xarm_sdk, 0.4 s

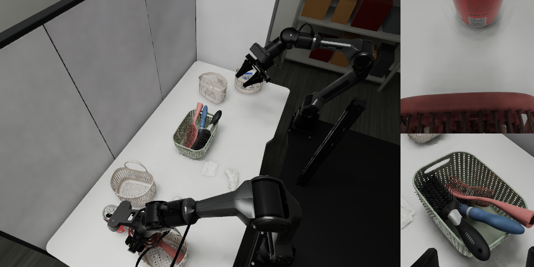R 287 -184 291, 58 60 -56, 76 -64 10, 50. L 390 436 137, 40 5 -91, 0 -100 -6, 71. Camera 137 558 897, 25 -56 -79, -91 -41 0
right.set_servo_cartesian([287.2, -184.4, 291.1, 169.6, -55.6, 58.4])
right.set_gripper_position(424)
left.set_servo_cartesian([390.4, 436.3, 136.9, -176.3, -23.6, -1.5])
left.set_gripper_position(608)

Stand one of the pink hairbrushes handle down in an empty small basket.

right.set_servo_cartesian([287.3, -184.4, 291.3, 169.6, -55.7, 58.4])
left.set_servo_cartesian([391.1, 437.7, 121.1, -176.5, -24.1, -1.3])
left.set_gripper_position(264)
